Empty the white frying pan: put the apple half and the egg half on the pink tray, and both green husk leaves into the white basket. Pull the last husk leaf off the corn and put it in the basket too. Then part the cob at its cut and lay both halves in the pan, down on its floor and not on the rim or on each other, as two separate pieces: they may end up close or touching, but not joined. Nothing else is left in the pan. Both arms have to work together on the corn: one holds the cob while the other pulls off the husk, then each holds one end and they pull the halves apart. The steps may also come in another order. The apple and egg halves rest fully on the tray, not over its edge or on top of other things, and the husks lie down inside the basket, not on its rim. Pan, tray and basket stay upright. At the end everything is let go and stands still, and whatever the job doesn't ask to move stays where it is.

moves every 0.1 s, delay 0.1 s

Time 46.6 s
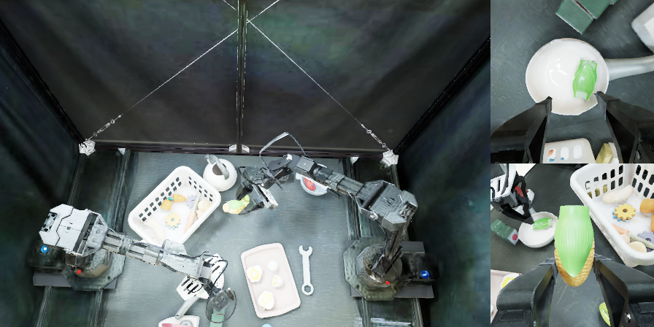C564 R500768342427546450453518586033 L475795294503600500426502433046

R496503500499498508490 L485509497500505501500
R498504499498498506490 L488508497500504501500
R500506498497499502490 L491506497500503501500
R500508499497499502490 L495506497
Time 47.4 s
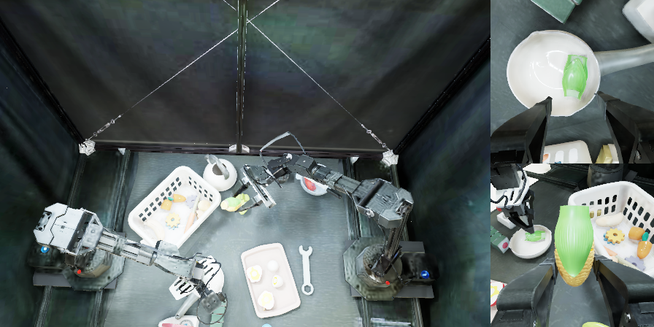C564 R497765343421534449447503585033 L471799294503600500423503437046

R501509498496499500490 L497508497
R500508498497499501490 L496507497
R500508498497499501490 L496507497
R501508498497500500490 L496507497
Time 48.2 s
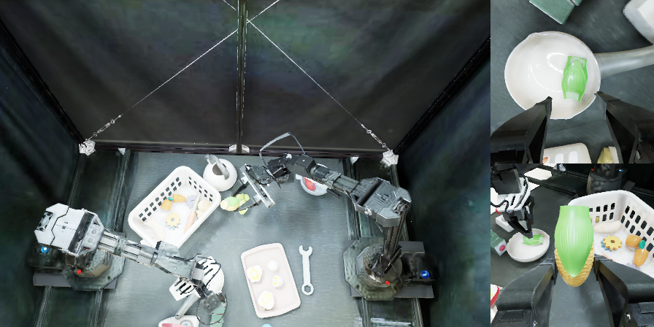C564 R496765344420531448446500584033 L471801293502600500422502437046

R502509498497500497490 L498502499
R502509498497500498490
R502509498497500498490
R502509498497500497490
R502509498497500497490
R502509498497500498490
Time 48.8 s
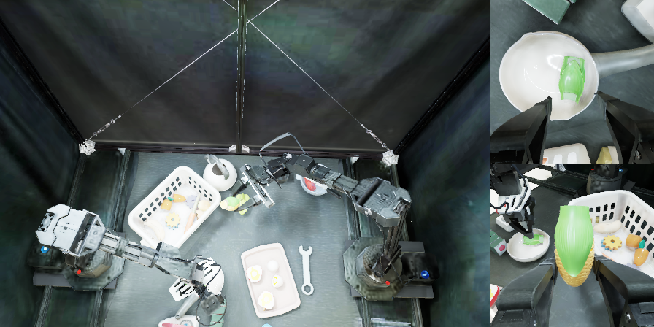C564 R496765344420531448446501584033 L470802293501600501422501437046

R502509498497500498490
R502509497496500498490
R502509497497499498490
R503510497497499497490
R503510498497500497490
R502509498497500498490
R502509498497500498490
R502508498497500498490
R502509498497500498490
R502509498497500498490
R502509498496500497490
R502509498496500497490
R502509498497500498490
R502509498497500498490 L501501500500503500500
R502509498497500498490 L504502500500506500500
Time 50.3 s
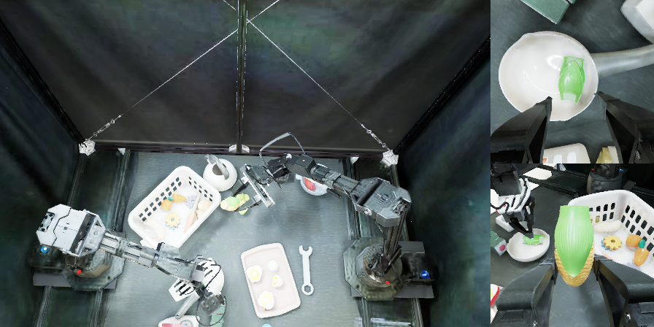C564 R496765344420531448446501584033 L470802293501600501421501438046

R502509498497500498490 L503505500500506500500
R502509498497500498490 L503507500500505500500
R502509498497500498490 L502508501500504500500
R502509498497500497490 L502509501500504500500
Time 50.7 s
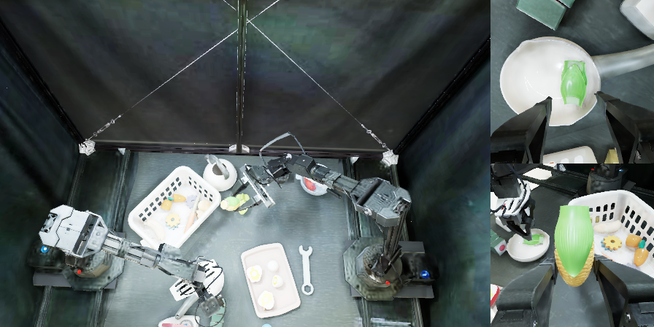C564 R496765344420531448446500584033 L471803293501600501417501444046

R502509498497500497490 L502509501500504500500
R502509498497500498490 L499507501
R502508498496500498490 L499507502
R502509498496500497490 L499508503
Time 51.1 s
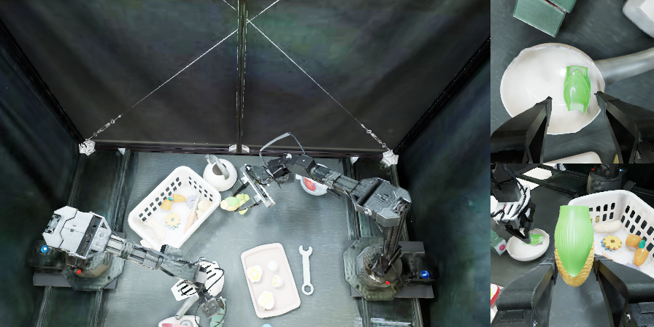C564 R496765344420531448446500584033 L472805292502600501416502446046

R502509498497500497490 L499510503
R502509498497500498490 L499511504
R502509498497500498490 L498511504
R502509498496500497490 L498511505
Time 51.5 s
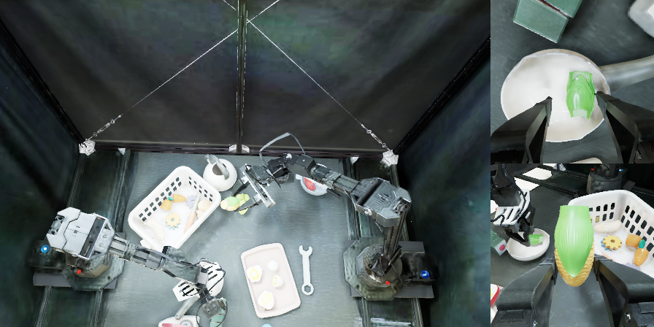C564 R496765344420531448446501584033 L473808292502600501415502447046

R502509498497500497490 L497510505
R502509498497500498490 L498511506
R502509498497500498490 L498510506
R502508498497500498490 L499510507
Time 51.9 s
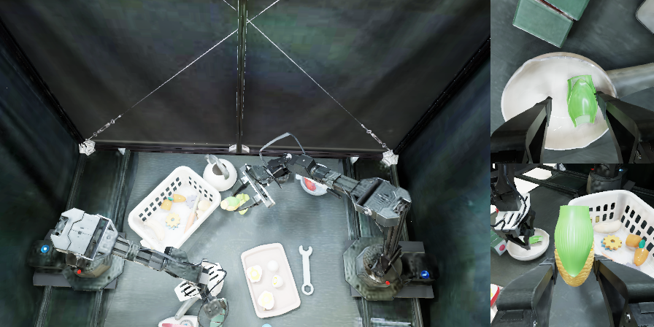C564 R496765344420531448446501584033 L474810293502600501415502447046

R502509498496500497490 L499507506
R502509498496500497490 L497505505
R502509498497500498490 L496505504
R502509498497500498490 L496506504
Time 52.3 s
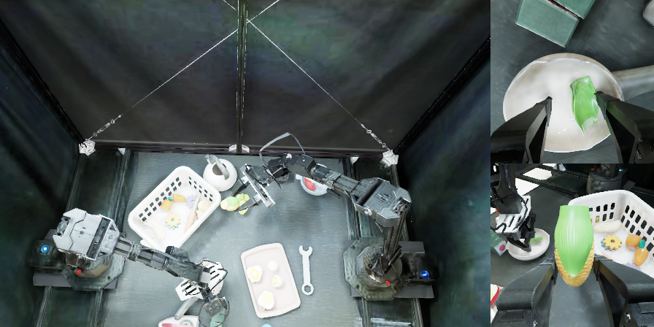C564 R496765344420531448446501584033 L475811293503600501415502447046

R502509498497500498490 L497505504
R502510498497500497490 L497505504
R502509498497500497490 L500500500500500500500
R502509498497500498490
R502508498497500498490
R502508498497500498490
R502509498497500498490
R502509498496500497490 L499501501500500500460
R502509498496500497490 L499501501500500500460
R502508498497500498490 L500501501500500500469
R502509498497500498490 L499501501500500501487
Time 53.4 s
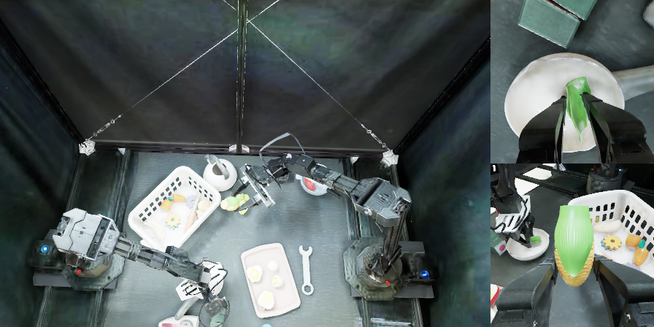C564 R496765344420531448446501584033 L475810293504600500415503447008

R502509498497500498490 L497503501500500501494
R502509498497500498490 L497504501500500501494
R502509498497500498490 L497504501501500501494
R502509498497500498490 L497504501
R502509498497500498490 L497504501
R502509498496500497490 L497504502
R502509498496500497490 L497504502
R502509498497500498490 L497504502
R502509498497500498490 L497504502
R502509498497500498490 L497504502
R502509498497500498490 L497504501
R502509498496500497490 L497504501
R502509498496500497490 L497504502
R502509498497500498490 L497504502
R502509498497500498490 L497504502
R502509498497500498490 L497504502
R502509498497500498490 L497504502
R502509498497500498490 L497504502
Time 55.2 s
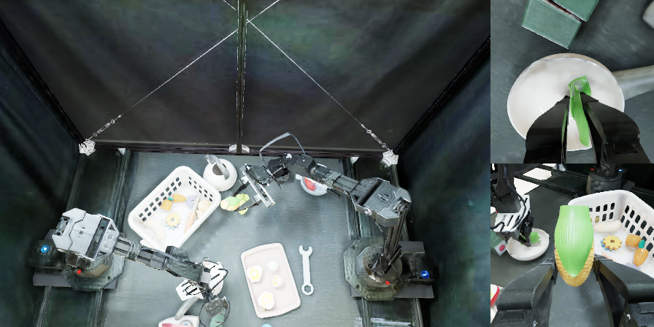C564 R496765344420531448446501584033 L475810293503600500415503447007

R502507498497500498490 L497504502
R502507498497499498490 L497504502
R502507498497500498490 L497504502
R502507497497500498490 L497504502
R502506498 L497504502
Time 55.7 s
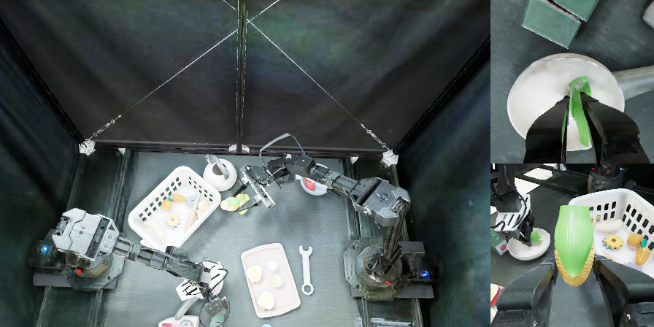C564 R496766344420531448446502584033 L475810293503600500415503447007

R502505499 L497504502
R501505498 L497504502
R501505498 L497504502
R501505498 L497504502
R502506498 L497504502
R501505498 L497491502
R501505498 L497478502
R501505498 L497462506
R501505498 L498450509
R502505499 L495443519498498498496
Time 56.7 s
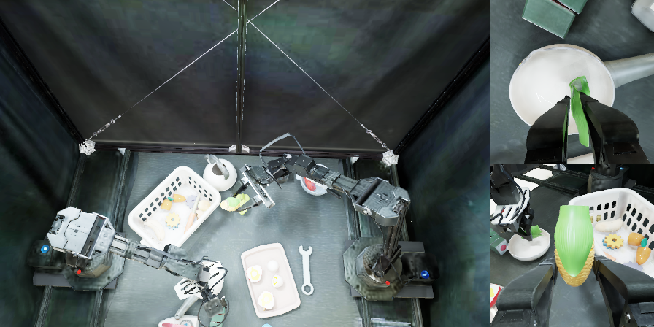C564 R496766344420531448446503584033 L474801294501600501415501447006

R501504498 L491441530498497498496
R501502499 L487446542498496498496
R501502499 L484452548498496498496
L484466547499497498496
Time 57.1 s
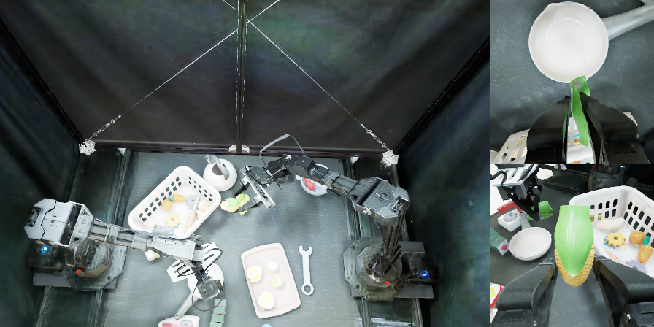C564 R496767343421531448446504584033 L470784307502600499417501445006

L485476543499497498496
L485484539499497498496
L488491527
L486494527
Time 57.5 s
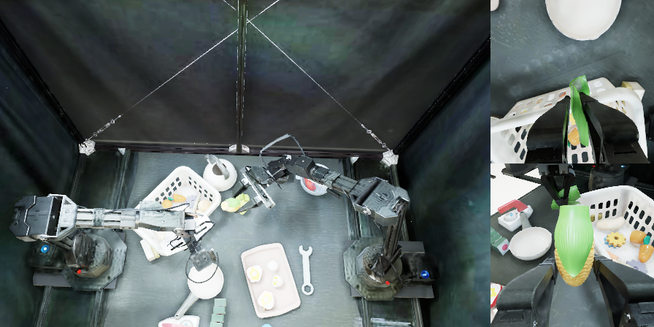C564 R497767343421531448446504584033 L466777322505600499419503442006

L484496529498499500496
L482495537
L485497529499497501496
L485497527
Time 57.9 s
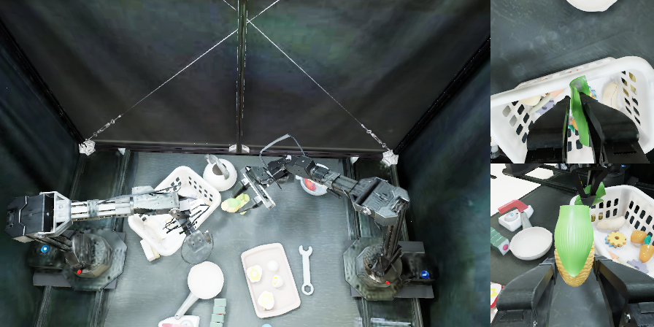C564 R497767343421531447446504584033 L462775333505600498420503441006

L485496530499498500496
L483495537498497500496
L487496528499497499496
L489504526499497499496
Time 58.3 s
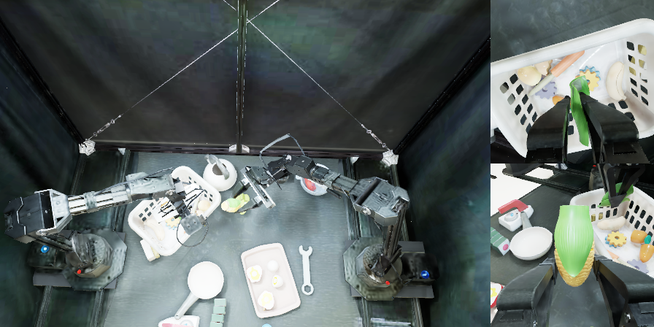C564 R497767343421531447446504584033 L457774344504600497421501439006

L490511527
L487517531498497499496
L489530520497496500496
L493540508497496500496
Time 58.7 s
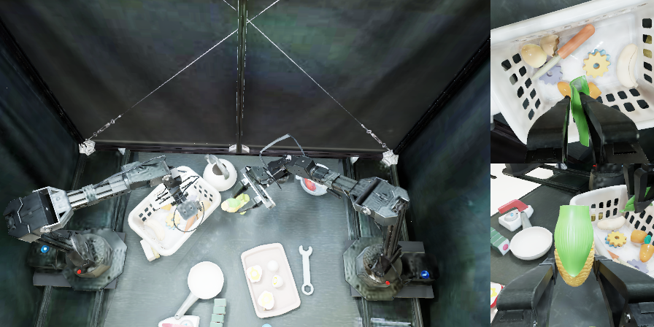C564 R497767343421531447446504584033 L454778354507600497423503437006

L497542500498498501496
L497541498
L496538498
L496530497
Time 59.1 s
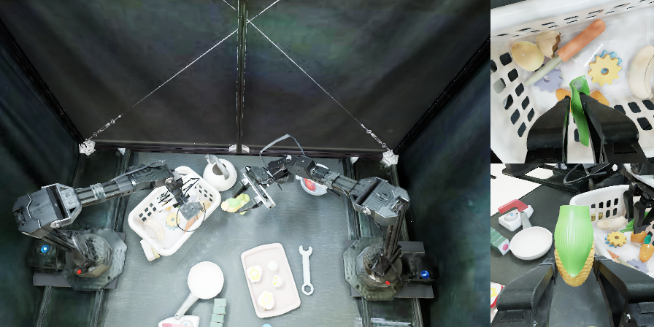C564 R497767343421531447446504584033 L455792354507600497423503436006

L496525497
L496523497
L496522497
L495519497
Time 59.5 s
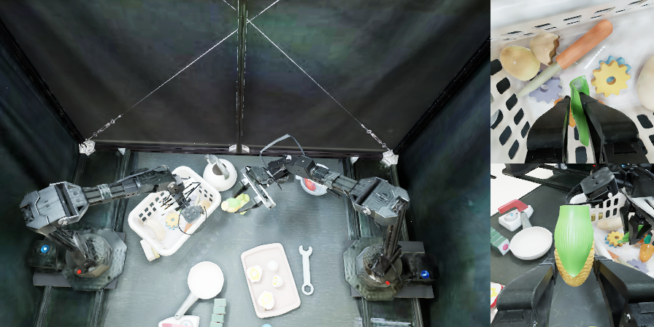C564 R497767343421531447446504584033 L455798354507600497424503436006

L495516497
L495511497
L495511497
L495512497
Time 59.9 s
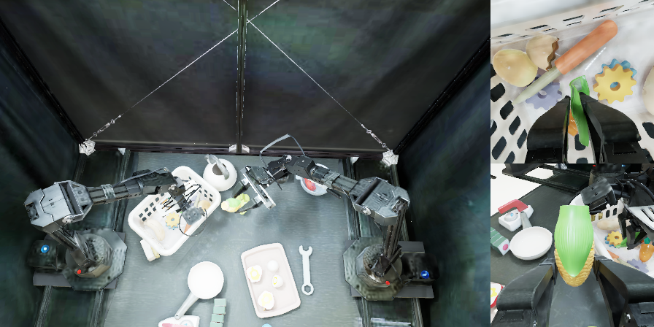C564 R497767343421531448446504584033 L455802354507600497423503436005

L496512497
L495513497
L495510497
L495507497
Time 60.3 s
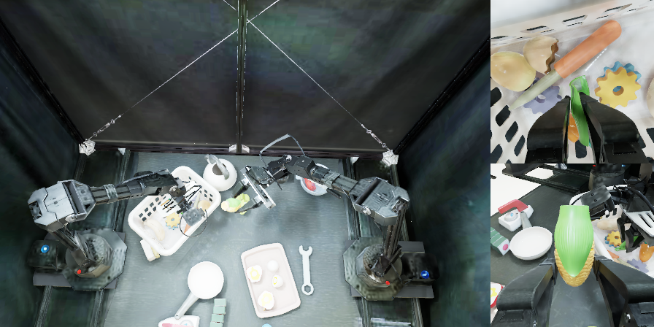C564 R497767343421531448446504584033 L455804354507600497423503436005

L494505497
L495504497
L495504497
L495505497
L495504497
L495504497
L495504497
L495504497
L495504497
L496503498
L497502499
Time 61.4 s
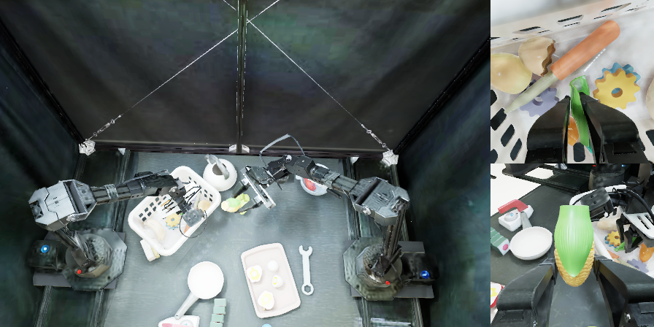C564 R497767343421531448446504584033 L454805354506600496423502436005

L498501499
hold
hold
hold
L500500500499499499540
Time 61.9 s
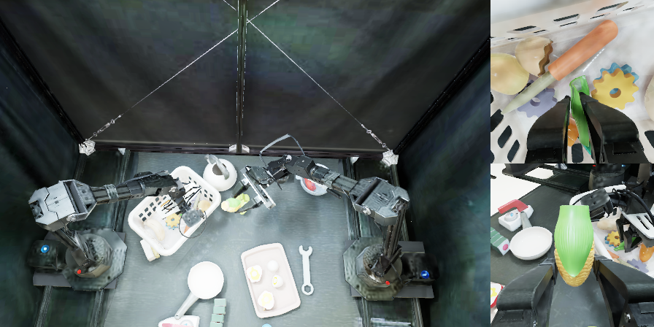C564 R497767343421531448446504584033 L454806354506600496423502436005

L500500500499499499540
L499500500500500500533
L499500501500500500514
hold
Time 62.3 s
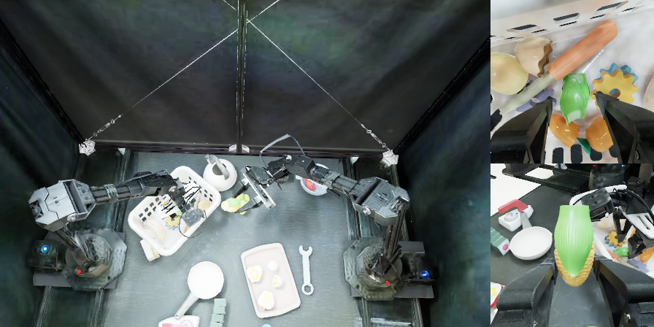C564 R497767343421531448446504584033 L454806354507600495424502435047

hold
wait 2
L500490500500496498500
L501480500499492496500
L501464501499485493500
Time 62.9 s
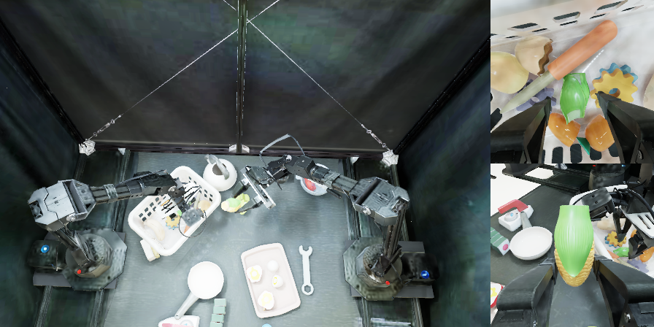C564 R497767343421531448446504584033 L453804353508600494426502433048

L502453501499481490500
L503453502499480489500
L505457502499479488500
L506460502500479488500
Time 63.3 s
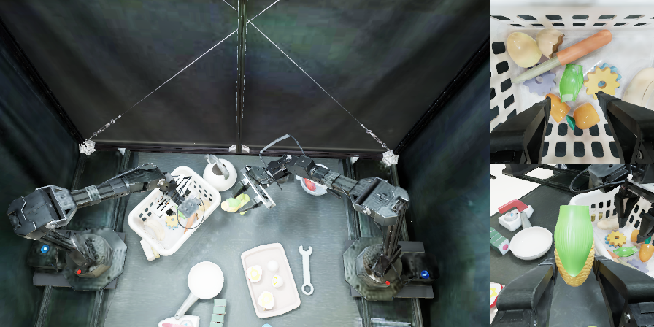C564 R497767343421531448446504584033 L453790353519598494445506417048

L507461503500479488500
L508463501499479488500
L510464501499479488500
L519462497500480488500
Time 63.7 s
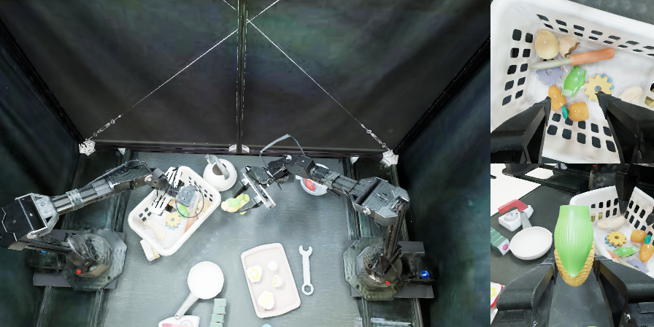C564 R497767343421531448446504584033 L453780353531595498466509406048

L526460494500480487500
L535459490500481487500
L539460488500481487500
L541461487501481488500
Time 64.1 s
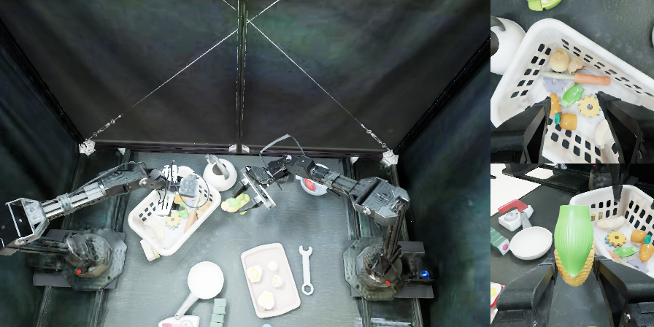C564 R497767343421531448446505584033 L462768350543590507498508400048

L542460487501481487500
L542460487501481487500
L542462487501482488500
L542463487501482488500
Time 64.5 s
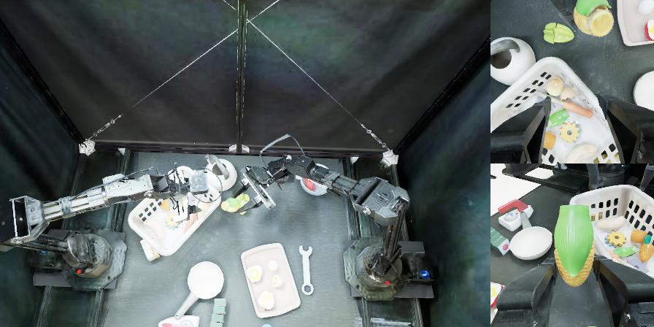C564 R497767343421531448446505584033 L475757345551584517526504403048

L541463488501482488500
L535472492502486490500
L527481495503491493500
L521487498502495495500
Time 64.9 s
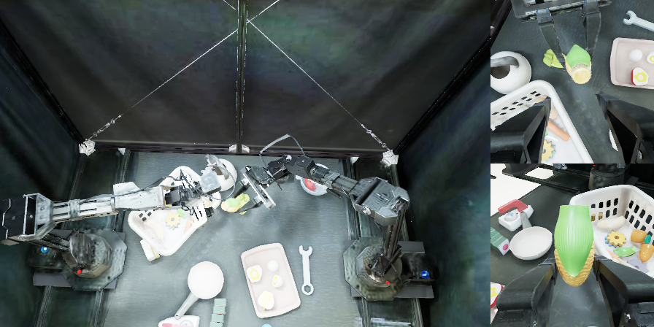C564 R497767343421531448446505584033 L485749341555579527544500410048

L517489499502496496500
L514492500502498496500
L512495501501500497500
L512497502501500497500
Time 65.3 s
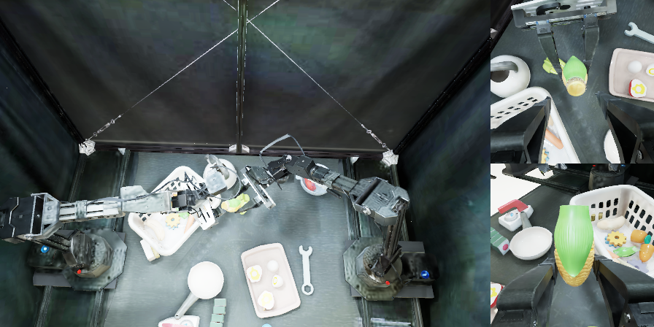C564 R497767343421531448446505584033 L489750341555578529548500412048

L511498503
L510497503501500497500
L508495502
L506493502
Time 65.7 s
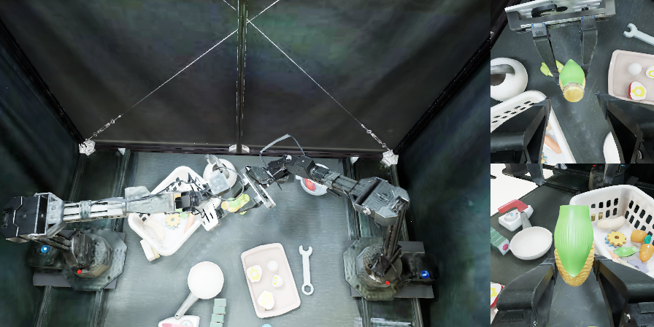C564 R497767343421531448446505584033 L490751341555578529547499412048

L505492502
L505492502
L505492502
L505492502
L505492502
L505492502
L505492502
L505492502
L504494502
L502495501
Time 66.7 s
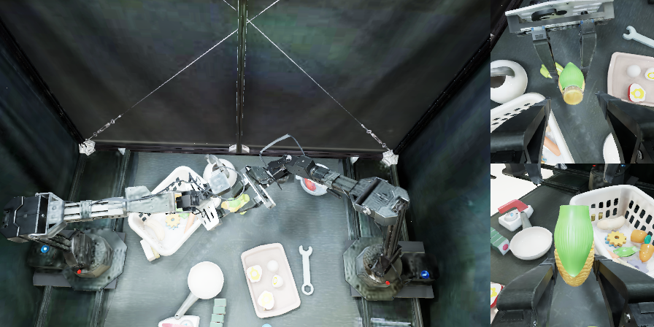C564 R497767343421531448446505584033 L491750341556578529547499412048

L502496501
L502496501
L502496501
L502497501
L502496501
L501498501
hold
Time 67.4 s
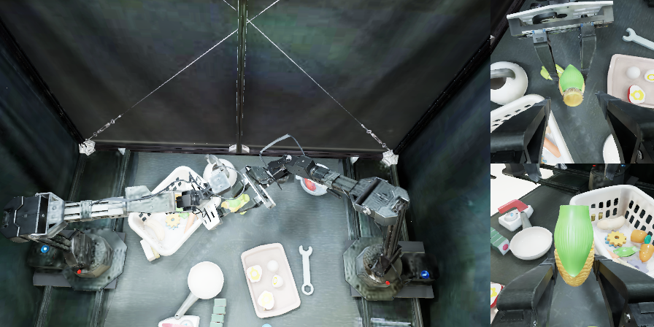C564 R497767343421531448446505584033 L492750341557577530547499412048

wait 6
L504504503
L507511506498500501500
L509513507
L509514507498499501500
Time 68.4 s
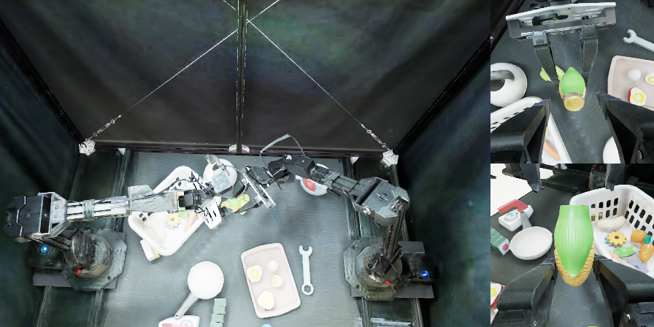C564 R497767343421531448446505584033 L493752343556578529548498412048

L508512504
L508510503
L505506502
L505506502
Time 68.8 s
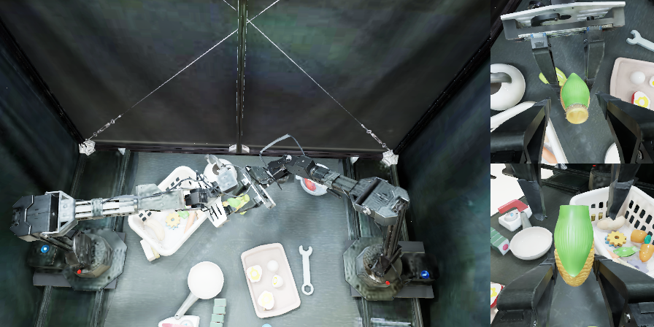C564 R497767343421531448446505584033 L496756345556578529549497413048

L505506502
L505506502
L505505502
L505506502
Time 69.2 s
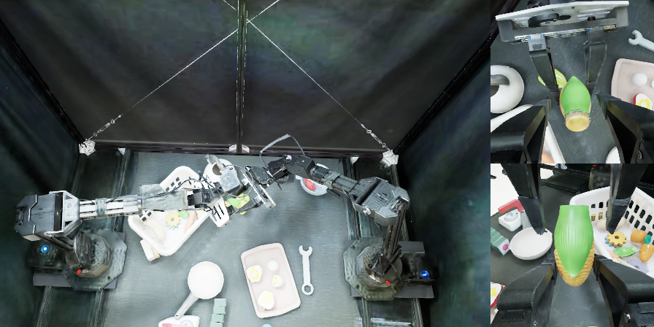C564 R497767343421531448446505584033 L498758345556578529548497413048

L505506502
L503503501
hold
hold
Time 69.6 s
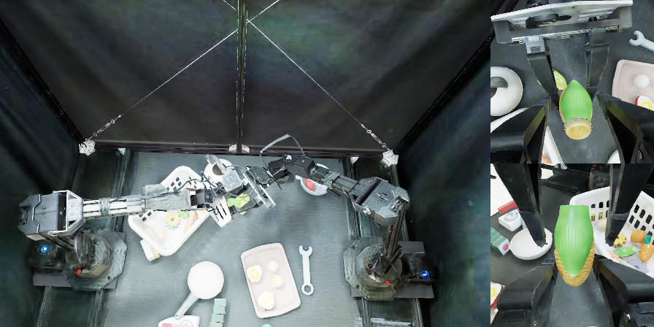C564 R497767343421531448446505584033 L499760346556578528548497413048

hold
hold
L500500500500501500466
L500500500500500500466
L500500500500500500479
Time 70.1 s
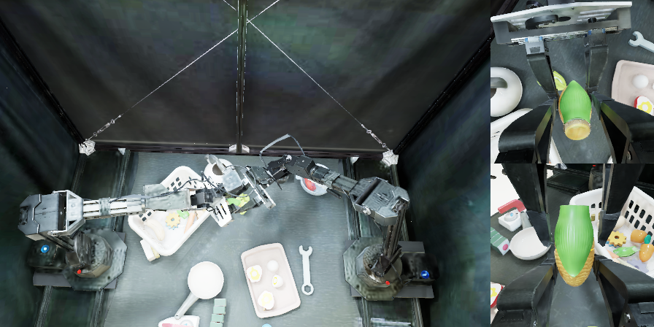C564 R497767343420531448446505584033 L499759346556578528548497412032

L499499501500500500484
L500500501500500500484
L500500501500500500484
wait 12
L502497502
L505494504
L507490504
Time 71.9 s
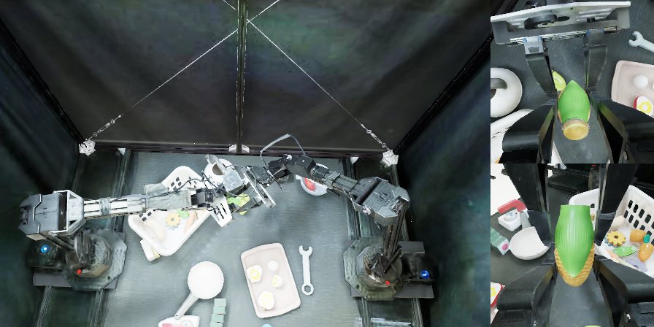C564 R497767344420531448447505584033 L499759346555578528548497412032

R498500498 L508487504
R498501496 L502479500
R498501497 L493473495
L483469489
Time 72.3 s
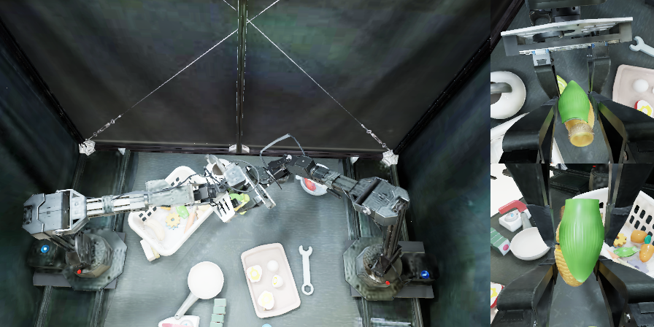C564 R497767343421530447446505584032 L500755348554579529549498413032

R500501502 L477462486
R500501502 L480468486
R500501502 L477488490499500500490
L472506496498499502490
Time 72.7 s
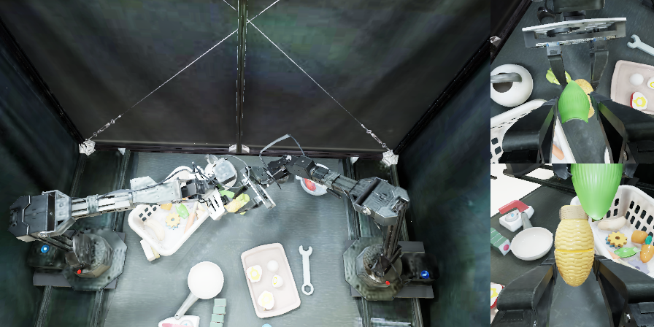C564 R497767343421531447446505584032 L492746346555578529550497414031

L466519500497498504490
L476514500498499503490
L476515502499499503490
L471520501498498504490
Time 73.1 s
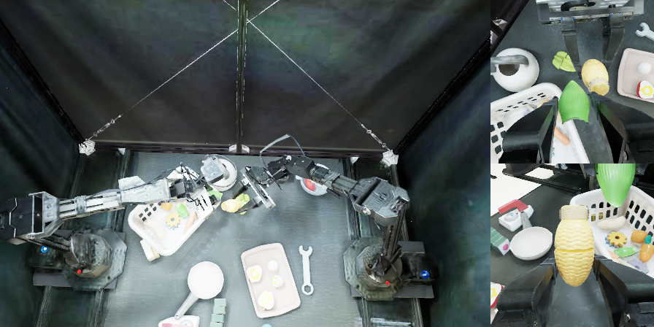C564 R497767343421531447446505584032 L483751348551581529553497415031

L465523504498497504490
L475517502498498503490
L475518502498499503490
L471522502498499503490
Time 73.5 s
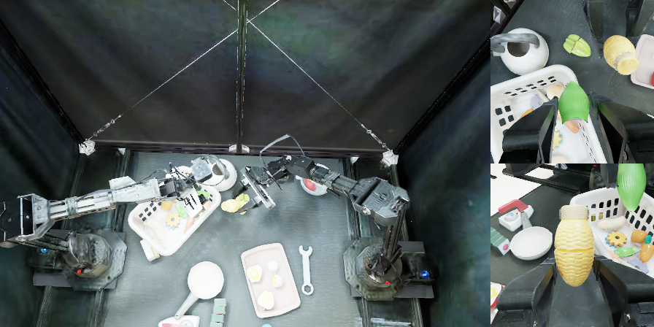C564 R497767343421531447446505584032 L474757350546584529556498417031

L466525504498498504490
L476518502498498503490
L477521501498498504490
L474526501497498504490
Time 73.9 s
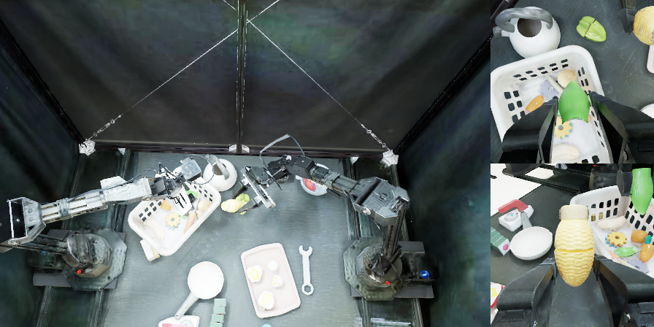C564 R497767343421531447446505584032 L465764353542586529559498419031

L469530503497497505490
L478522501498498503490
L485527499498498503490
L489535497497499504490
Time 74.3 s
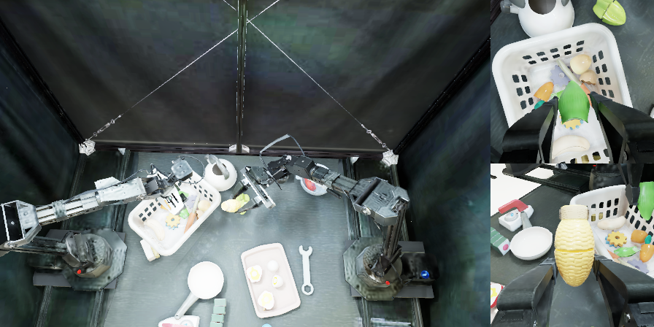C564 R497767343421531447446505584032 L457771355538588529562499421031

L488543498497498505490
L491532498498498504490
L494533496498498504490
L496536495497498504490
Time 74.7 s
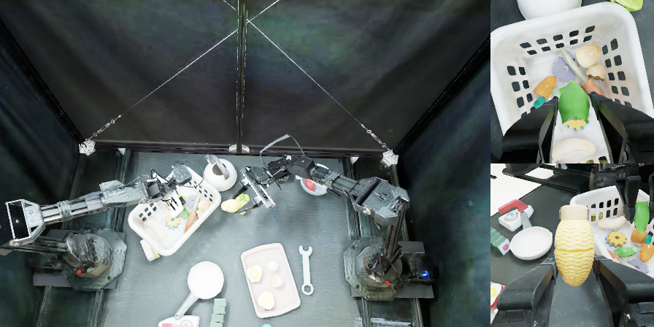C564 R497767343421531447446505584032 L454782356535589529564500423031

L497536495497499504490
L497532494498500503490
L497527495
L497524495
